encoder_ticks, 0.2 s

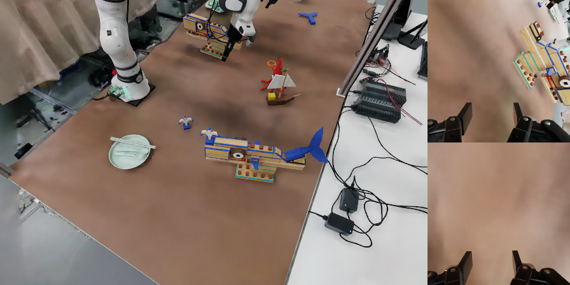R joints 42 13 -4 -118 4 113 23, 378 -212 163, -28 -15 -95, 23 -97 8, 57. L joints 16 -4 -13 -148 -52 111 77, 357 370 182, -21 -75 -63, -54 -45 71, 58. Camera 838 -1160 901, -28 50 -82, 88 48 -1
2522,2197,1999,703,2099,3331,2307,57,2224,1999,1898,361,1452,3312,2925,58

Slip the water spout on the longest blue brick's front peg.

2498,2154,1979,662,2081,3294,2230,57,2248,2037,1920,406,1511,3333,2963,58
